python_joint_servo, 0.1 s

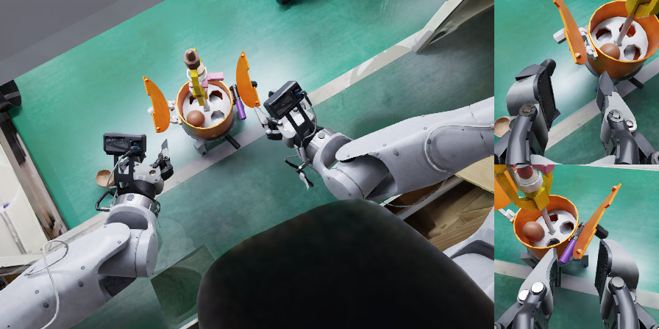R joints 34 -41 -57 -135 35 43 -38, 436 -119 284, 86 36 -36, 36 -93 -6, 37. L joints -21 -33 40 -131 -14 43 11, 443 125 272, 79 -36 -49, -41 -91 1, 37. Camera 192 19 1037, 18 -7 -98, -37 -93 0
right.servo_j([0.589, -0.712, -0.988, -2.363, 0.609, 0.748, -0.667])
right.gripper.move(0.037)
left.servo_j([-0.370, -0.572, 0.706, -2.293, -0.246, 0.747, 0.192])
left.gripper.move(0.037)

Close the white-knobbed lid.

right.servo_j([0.512, -0.728, -0.920, -2.380, 0.689, 0.832, -0.728])
right.gripper.move(0.036)
